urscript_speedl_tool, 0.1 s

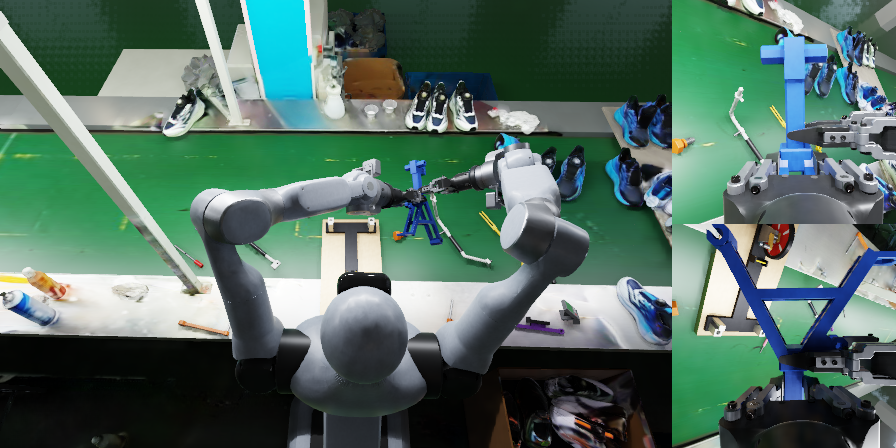R 241 906 695, -72 65 25, -69 -62 -36, 22. L 244 920 672, 69 63 35, 72 -65 -25, 34. Camera 1330, -1 84 54, 100 1 0

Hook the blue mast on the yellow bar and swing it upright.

speedl(in_tool([-0.002, 0.000, 0.004, -0.01, -0.02, -0.02]), a=5) # right
rq_move(255) # right
speedl(in_tool([0.000, 0.000, 0.000, 0.00, 0.00, 0.00]), a=5) # left
rq_move(122) # left
